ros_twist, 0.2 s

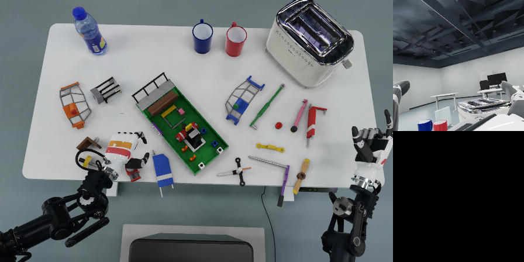R 463 -467 256, 78 35 52, 48 -86 -15, 105, tips -6 68 201, -8 195 210, -16 119 145, -37 123 145, -55 128 144. L 397 159 96, 14 -49 -86, 99 5 13, 33, tips -16 118 185, -11 178 186, 1 134 131, 21 141 129, 39 150 128. Camera 182 -12 1023, 29 1 -96, 4 -100 0

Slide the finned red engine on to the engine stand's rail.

right_twist: {linear: {x: 0.000, y: 0.000, z: 0.000}, angular: {x: 0.00, y: 0.00, z: 0.00}}
right_gripper: {position: 0.104}
right_thumb: {thumb_x: 0.000, thumb_y: 0.000, thumb_z: 0.000}
right_index: {index_x: 0.000, index_y: 0.000, index_z: 0.000}
right_middle: {middle_x: 0.000, middle_y: 0.000, middle_z: 0.000}
right_ring: {ring_x: 0.000, ring_y: 0.000, ring_z: 0.000}
right_little: {little_x: 0.000, little_y: 0.000, little_z: 0.000}
left_twist: {linear: {x: -0.054, y: 0.071, z: 0.019}, angular: {x: 0.02, y: -0.05, z: 0.45}}
left_gripper: {position: 0.039}
left_thumb: {thumb_x: 0.000, thumb_y: 0.000, thumb_z: 0.000}
left_index: {index_x: 0.000, index_y: 0.000, index_z: 0.000}
left_middle: {middle_x: 0.000, middle_y: 0.000, middle_z: 0.000}
left_ring: {ring_x: 0.000, ring_y: 0.000, ring_z: 0.000}
left_little: {little_x: 0.000, little_y: 0.000, little_z: 0.000}
